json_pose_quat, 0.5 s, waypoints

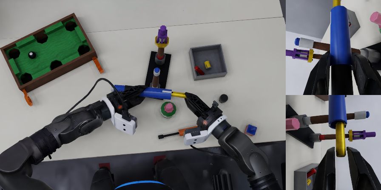R 277 -141 137, 80 57 -17, 21 0 98, 12. L 306 -25 127, 40 -89 -23, -42 4 -91, 28. Camera 75 -3 946, 26 -3 -96, -10 -100 0
{"right": {"position": [0.277, -0.141, 0.137], "rotation": [0.258, 0.394, 0.657, 0.589], "gripper": 0.012}, "left": {"position": [0.306, -0.025, 0.127], "rotation": [0.017, -0.304, 0.722, -0.621], "gripper": 0.028}}

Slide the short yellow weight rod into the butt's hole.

{"right": {"position": [0.270, -0.150, 0.139], "rotation": [0.250, 0.385, 0.662, 0.592], "gripper": 0.000}, "left": {"position": [0.303, -0.029, 0.130], "rotation": [0.011, -0.296, 0.722, -0.625], "gripper": 0.000}}
